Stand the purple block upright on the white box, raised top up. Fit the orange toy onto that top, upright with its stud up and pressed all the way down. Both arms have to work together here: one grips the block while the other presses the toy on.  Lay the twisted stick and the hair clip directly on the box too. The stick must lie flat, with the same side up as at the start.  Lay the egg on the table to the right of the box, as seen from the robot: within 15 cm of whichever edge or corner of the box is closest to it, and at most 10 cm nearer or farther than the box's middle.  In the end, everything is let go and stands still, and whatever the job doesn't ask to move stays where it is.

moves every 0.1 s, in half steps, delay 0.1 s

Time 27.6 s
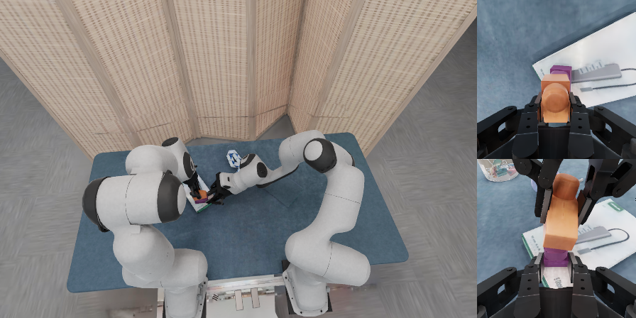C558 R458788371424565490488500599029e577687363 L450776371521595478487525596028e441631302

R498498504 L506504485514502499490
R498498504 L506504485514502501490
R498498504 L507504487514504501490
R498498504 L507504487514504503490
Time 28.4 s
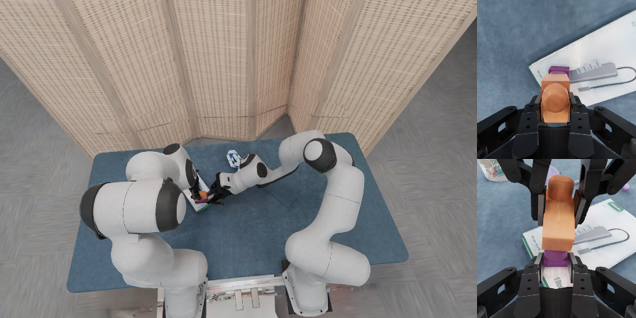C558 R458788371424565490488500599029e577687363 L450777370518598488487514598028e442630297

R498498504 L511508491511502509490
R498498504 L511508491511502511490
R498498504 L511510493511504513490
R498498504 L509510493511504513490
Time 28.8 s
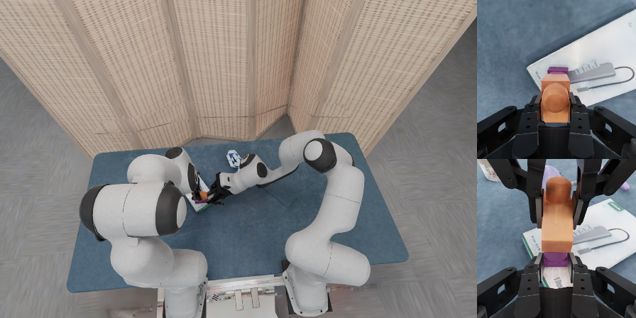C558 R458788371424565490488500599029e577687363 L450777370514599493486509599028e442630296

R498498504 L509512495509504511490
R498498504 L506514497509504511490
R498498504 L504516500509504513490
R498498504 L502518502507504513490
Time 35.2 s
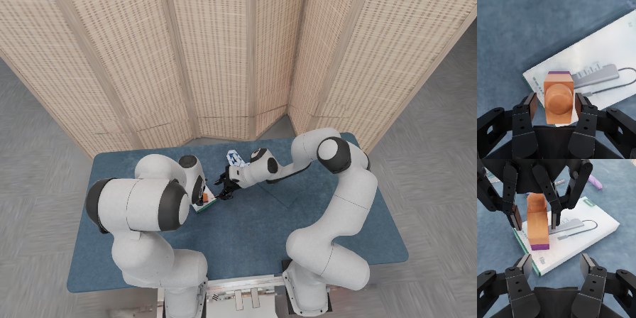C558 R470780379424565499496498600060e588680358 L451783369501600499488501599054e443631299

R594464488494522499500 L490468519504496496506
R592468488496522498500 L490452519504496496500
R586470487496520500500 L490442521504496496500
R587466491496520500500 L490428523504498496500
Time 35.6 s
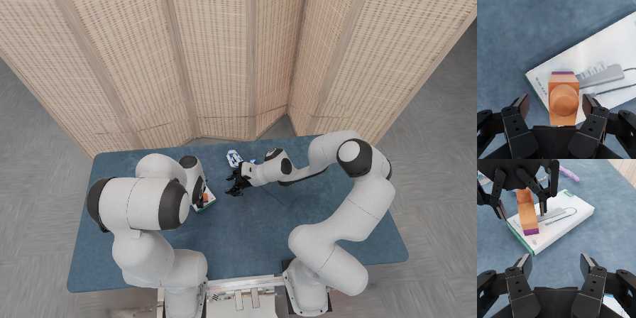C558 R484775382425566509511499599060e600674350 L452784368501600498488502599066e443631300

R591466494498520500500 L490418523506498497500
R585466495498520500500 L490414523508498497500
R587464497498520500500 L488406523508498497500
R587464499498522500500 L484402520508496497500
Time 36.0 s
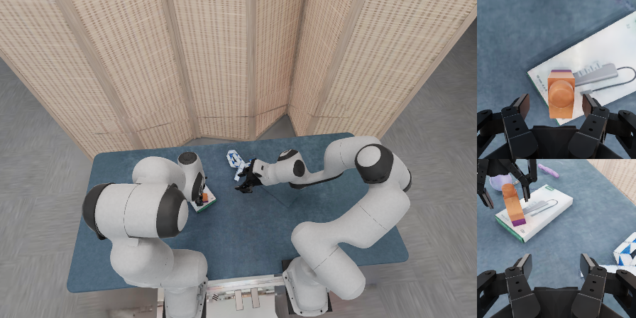C558 R497772386427566518524500597060e611671341 L451779368501600497487503599066e443630295

R581466498498520500500 L484402520508496497500
R580466502498522500500 L469412527508492497500
R582466505496522500500 L454422533508486497500
R576468506496520500500 L444434536506484497500
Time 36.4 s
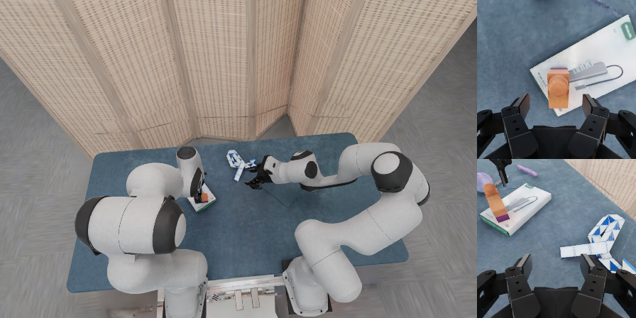C558 R509768390430566528537499593060e618668331 L451771370500600498487502599066e443629287

R578468506496522500500 L425452544506482497492
R578466504496522500500 L410468551506482497492
R572466500496522500500 L406478552504482496492
R575466496494522499500 L400490556504484498500
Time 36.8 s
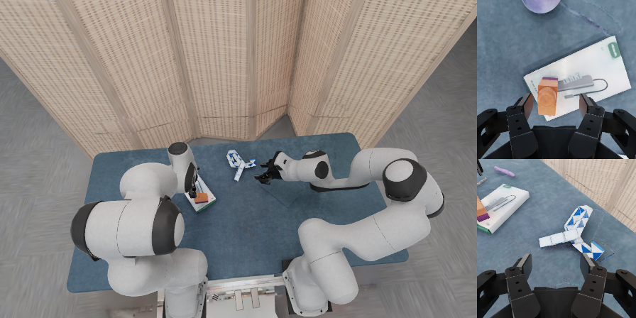C558 R522764396435566537548498587060e622665322 L443768373501600499479501598059e442629286

R575468490494522499500 L395502561502486498500
R576468488494522499500 L392508567502488500500
R578468484494524501500 L390512571504488500500
R579466480494524501500 L388514573504488500500
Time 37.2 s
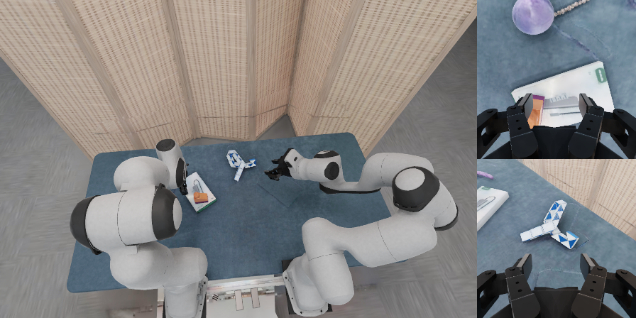C558 R535760399441566546560498580060e624661312 L432770378501600498471502596058e440629292

R579466476494524501500 L386514572506488501500
R551476473494514501500 L384512572506488503500
R523484470494506503500 L382510572506488503500
R497490472494500503500 L382508572506490503500
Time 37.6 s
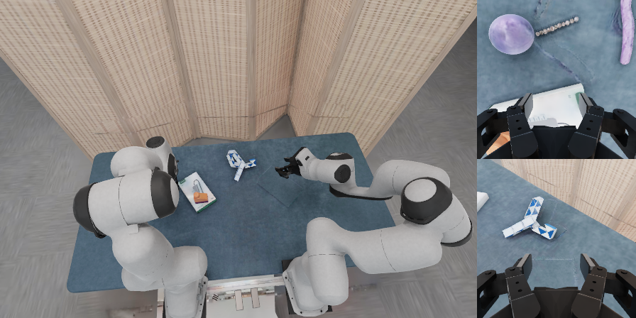C558 R547757400448567553569497572060e625657303 L420775384502600497464503593058e436632303

R483490474495496506500 L380506572506490503500
R482490476495496506500 L378506570508488503500
R484490476495496506500 L382506566508488503500
R490492479496496504500 L404498556508492501500
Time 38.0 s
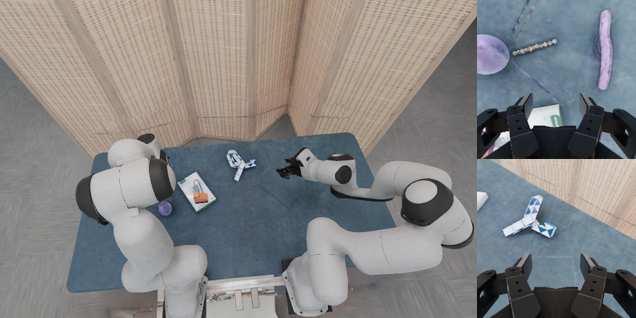C558 R547756399447567553570498572060e624656302 L407779390501600497458503591058e432636312

R497494486 L414494551508492501500
R503496492 L423490548508494501500
R504498496 L427486547508494499500
L429482543508494499500
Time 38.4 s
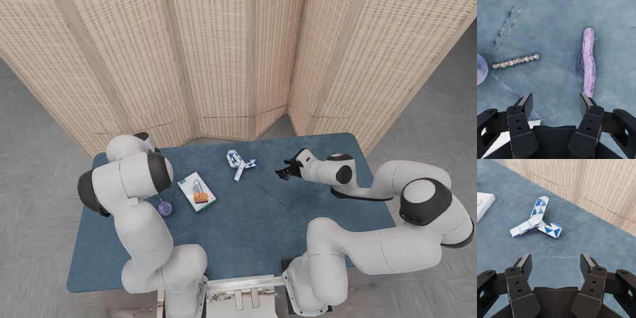C558 R546755397446567551568500573060e623655301 L400783395500600496455503589058e429639319

L434480537508494499500
L438478534508494499500
L442476532508496499500
L445476530508496499500
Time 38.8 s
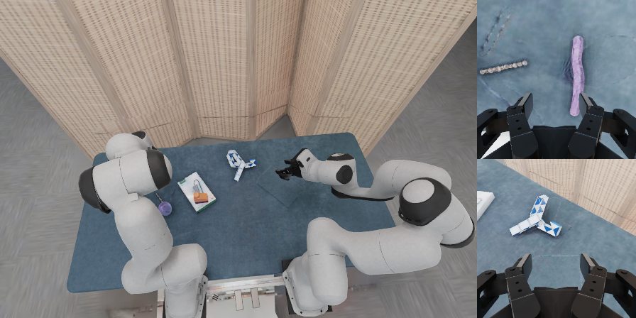C558 R546755396446567551569500573060e622654301 L395784397499600497453503588058e428641322

L445476530508496499500
L445476528506496499500
L447474527506496499500
L453472523506498499500
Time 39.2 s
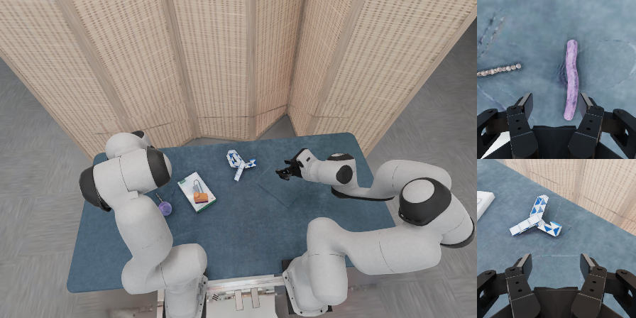C558 R546755396446567551569500573060e622654301 L393785399499600497452502588058e427642323

L458468520506498497500
L460468518506498497500
L460466518506498497500
L460466518506498499500
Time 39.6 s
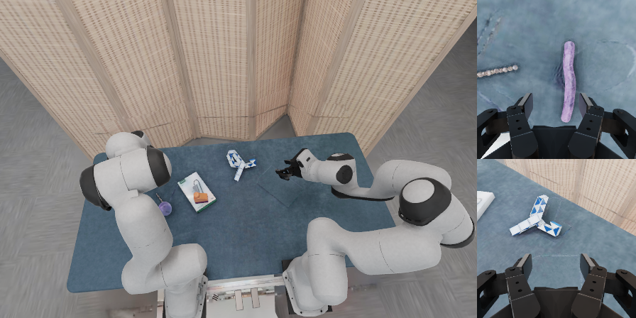C558 R546755396446567551569500573060e622654301 L392786399499600497451502587058e426643324

L464470514506500499500
L479476508
L494486501
L504492496
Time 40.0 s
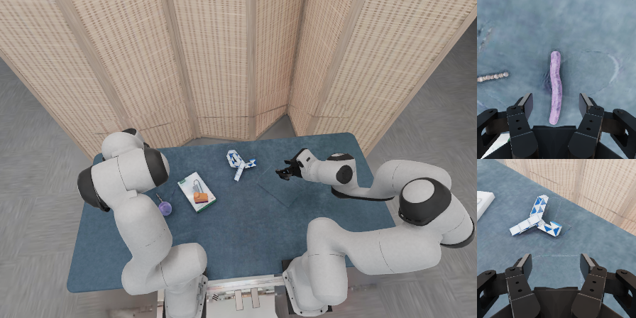C558 R546755396446567551569500573060e622654301 L387783402500600500451500587058e425643324

L509494495
L509494495
L509494495
L509494495
L509496495
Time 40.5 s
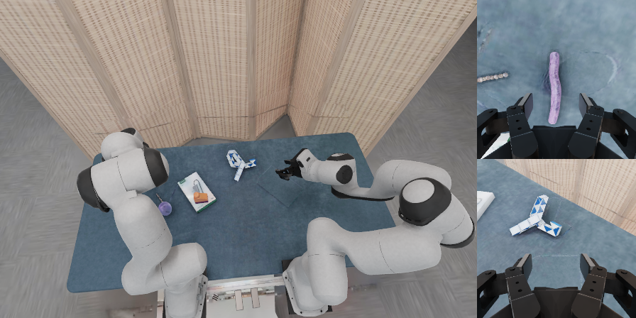C558 R546755396446567551569500573060e622654301 L386782402500600500451500587058e425643323

L509498495
L504500496
hold
hold
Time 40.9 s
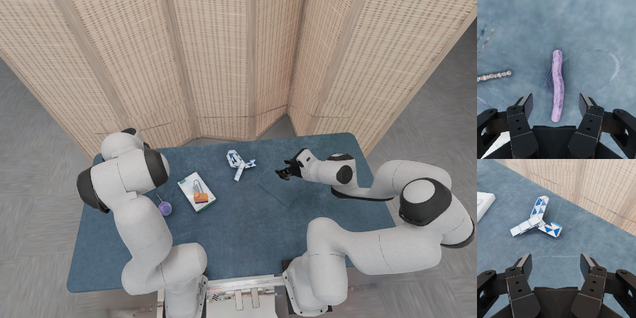C558 R546755396446567551569500573060e623654301 L388782401500600500451500587058e426642322

hold
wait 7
L497522506500492500500
L497536508500488500500
L495544508500486502500
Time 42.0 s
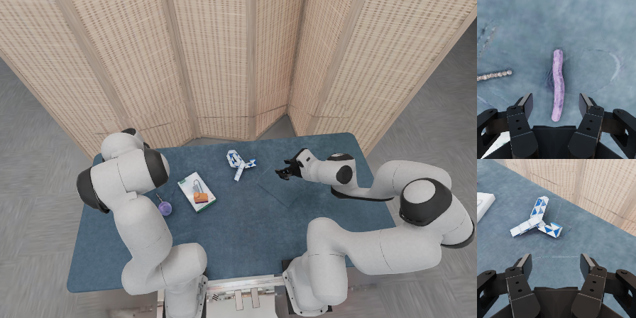C558 R546755396446567551569500573060e623655301 L388782401501600500450500587058e426642323

L495554508500490502484
L495556508498494502484
L497554508498496502485
L497546510
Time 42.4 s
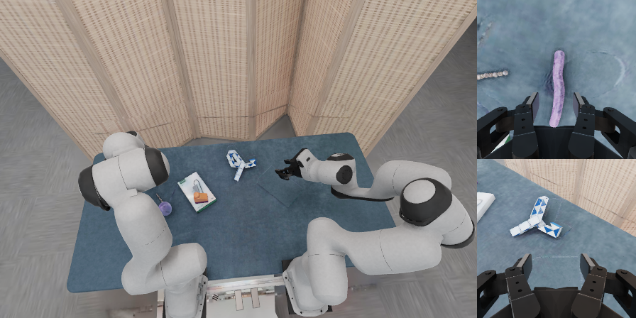C558 R546755396446567551568500573060e623655301 L388786401501600500447500585043e425644325

L499540514
L498532516
L498532516
L498534516
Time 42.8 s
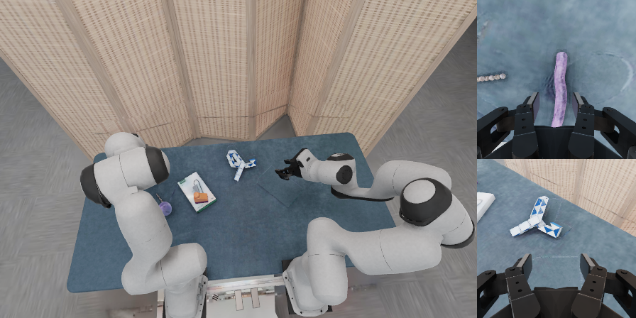C558 R546755396446567551568500573060e623655301 L388790400500600500447500585042e425646327

L498534516
L498532516
L496528518
L496522518
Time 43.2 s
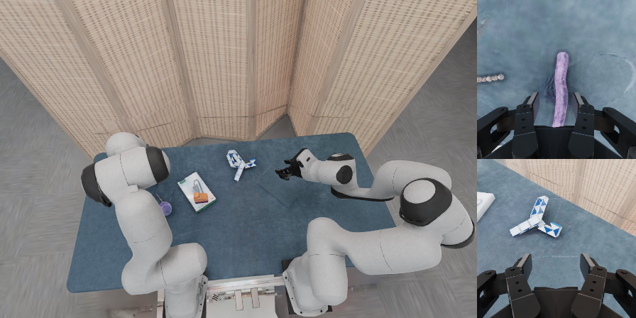C558 R546755396446567551569500573060e623655301 L388792400500600500446500584042e424647328

L496520518
L496518516
L498520516
L499518514
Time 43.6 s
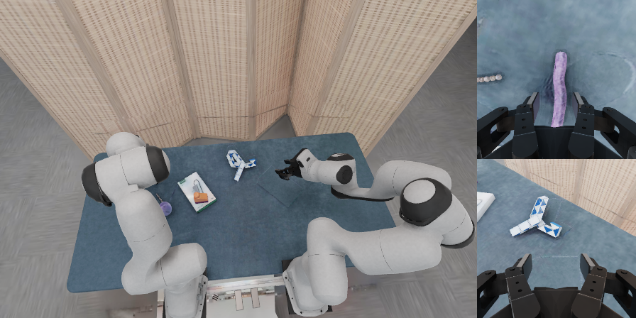C558 R546755396446567551569500573060e623655301 L387792401500600500446500584042e424647329

L499516510
L499510506
hold
L500496500
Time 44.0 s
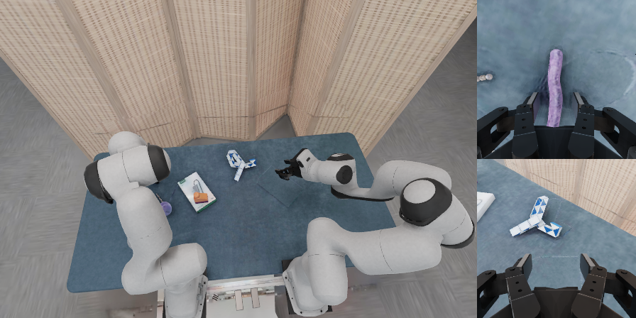C558 R546755396446567551569500573060e623655301 L387795402500600499446500584042e424649331

L500492498
L500494498
L500494496
L500494496
L500494496
L500494496
L500494496
L500494496
L500492496500500500460
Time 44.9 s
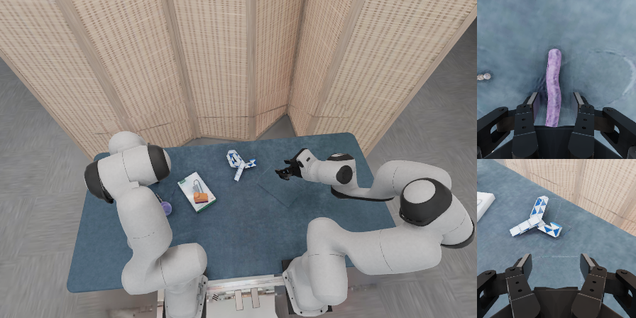C558 R546755396446567551569500573060e623655301 L387795403500600500446500584042e424649331

L500490496500500500460
L500490496500500500460
L501494494500500500474
L501498492500500500484
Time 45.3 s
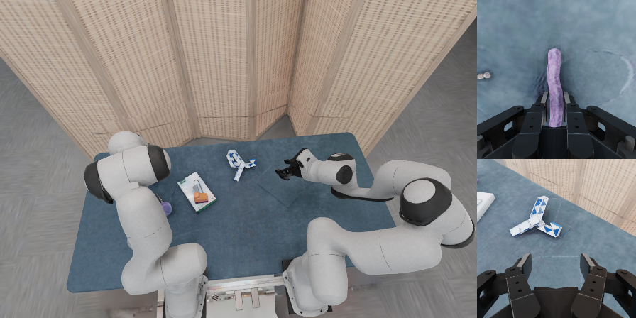C558 R546755396446567551569500573060e623655301 L387794403500600500446500584016e424649331

L503498492498500500484
L503498492498500500484
L501498494
L503474494500502500490
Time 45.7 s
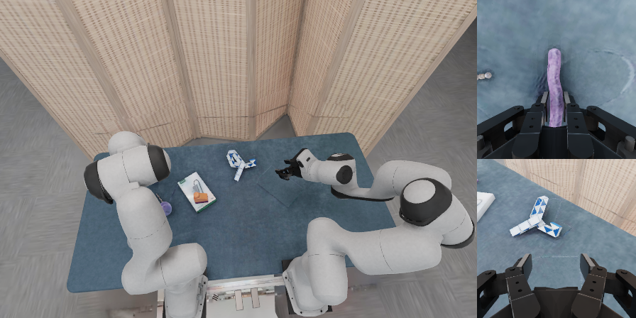C558 R546755396446567551569500573060e623655301 L387794403500600500446500584016e424649331

L502452496500504500490
L513440495500520500490
L523436492498536500490
L542450486498550500490
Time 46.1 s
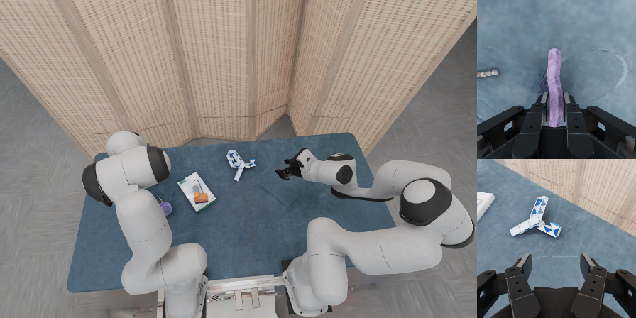C558 R546755397446567551569500573060e623655301 L388789403500600501449500586016e425646328

L554466484498556502490
L568484481498558502490
L579494480498560502490
L581500480498560502490
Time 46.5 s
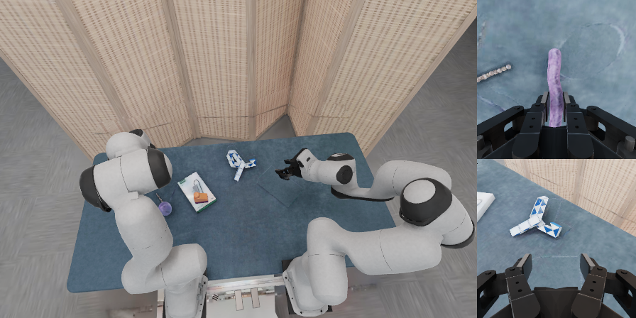C558 R546755397446567551569500573060e623655301 L396783401501600500471500596016e428642322

L580500482500560502490
L578498486502560502490
L576498488504560504490
L576496488504560504490
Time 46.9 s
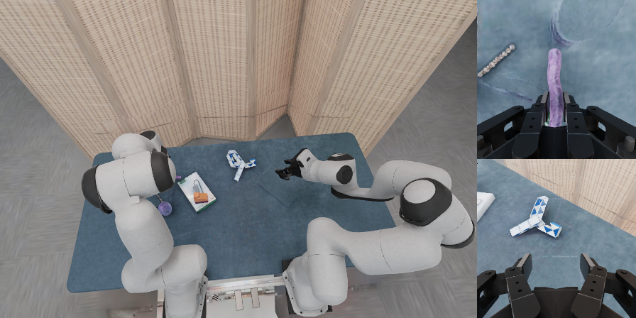C558 R546755397446567551569500573060e623655301 L409784398502600498499502600016e431640320

L576496488504560502490
L575496490504560502490
L575496490504560502490
L575496490504560502490
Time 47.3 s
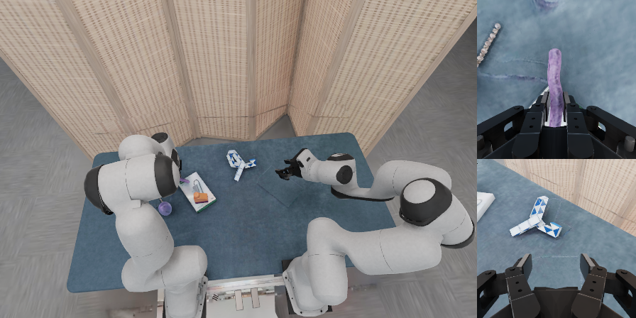C558 R546755397446567551569500573060e623655301 L422784396501600498526501596016e434638317

L577496490504560502490
L577494492504560502490
L573494492504558502490
L551494497504544502490
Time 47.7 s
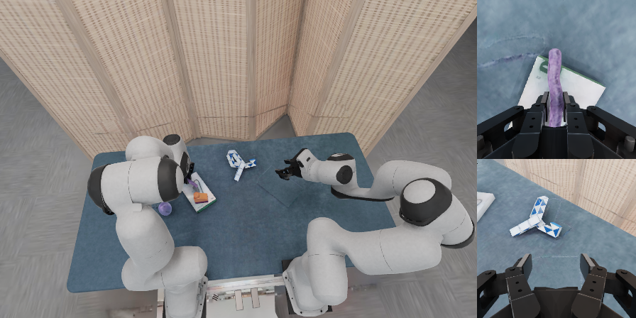C558 R546755397446567551569500573060e623655301 L434783393501600498552501585016e437637316

L544500499506542503490
L536504500506542503490
L532506501504540502490
L528510503504532502490
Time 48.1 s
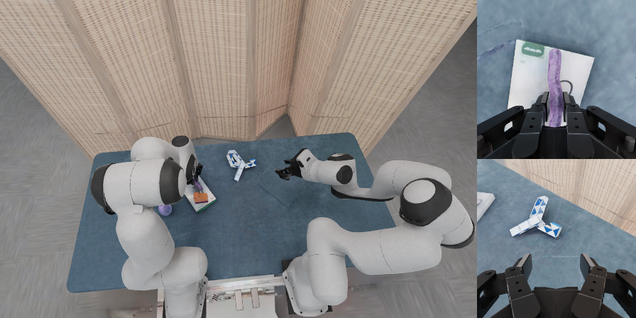C558 R546755397446567551569500573060e623655301 L442784392501600498567501574016e439636315

L523514507504524502490
L519516508504520500490
L513516509504516500490
L509520511504512500490
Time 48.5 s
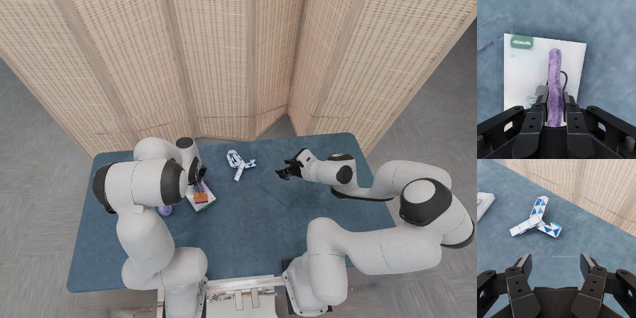C558 R546755397446567551569500573060e623655301 L445784391500600499574501568016e440636315

L505526513502510500490
L505530513502510500490
L504534515502508500490
L504532517502508500490
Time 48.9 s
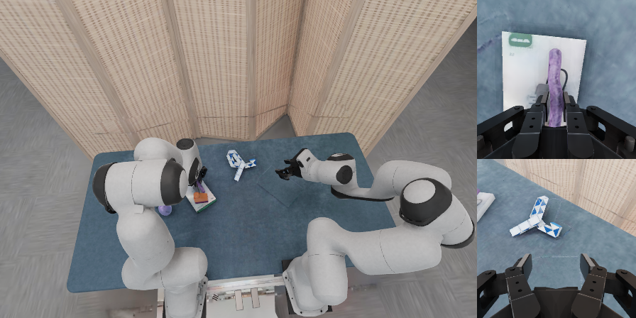C558 R546755397446567551569500573060e623655301 L445785390500600499575501566016e440636315

L504530517502508500490
L504524519502508500490
L502522518502508500490
L502520518502508500490
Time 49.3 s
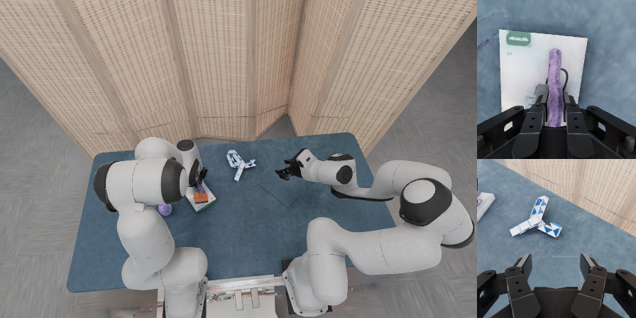C558 R546755397446567551569500573060e623655301 L446787390500600499575501566016e440637316

L502520520502508500490
L502518518502506500490
L500514516
L501508512
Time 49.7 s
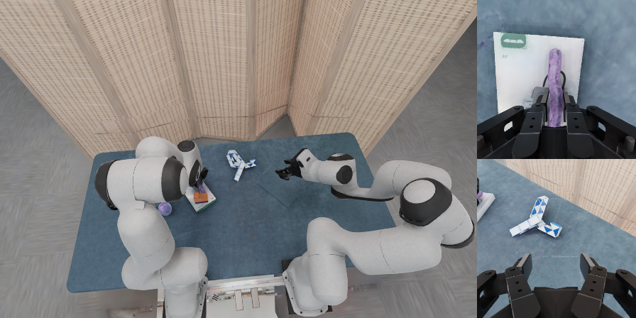C558 R546755397446567551568500573060e623655301 L446788391500600500577500564016e439638318

L499502508
L497500506
hold
hold
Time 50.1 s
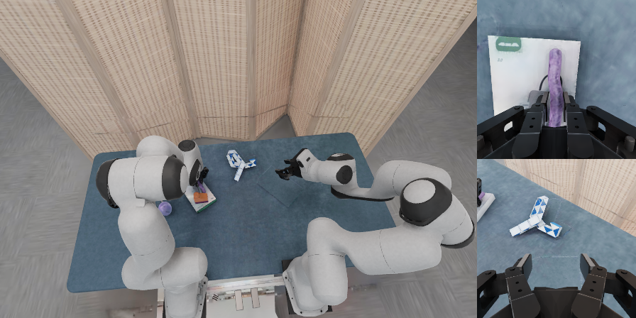C558 R546755397446567551568500573060e623655301 L446789392500600500577500564016e439639319

hold
hold
L498500500500500500515
L498500500500500500515
L498500500500500500515
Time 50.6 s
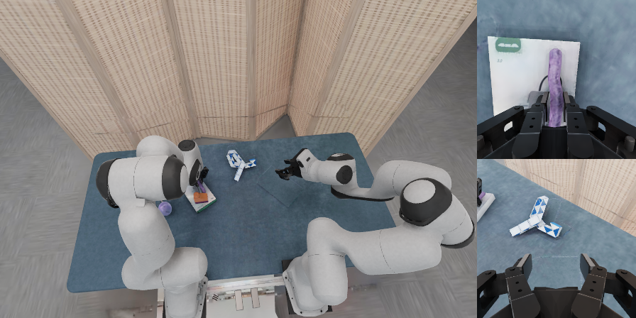C558 R546755397446567551568500573060e623655301 L446789392500600500577500564020e439639319

L498500498500500500508
L493476491
L488456485
L467442466500504500500
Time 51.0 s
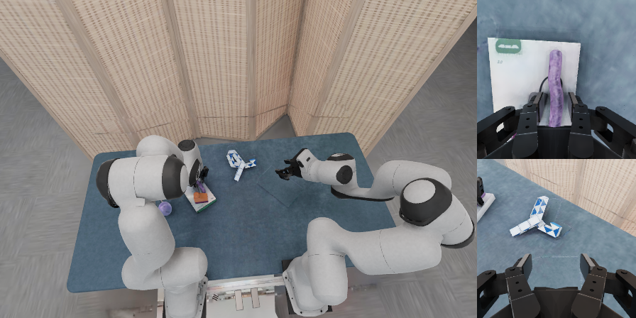C558 R546755397446567551568500573060e623655301 L446789392500600500577500564031e439639320

L449432448500506500500
L458436445
L451444428498504500540
L449452416498506500540
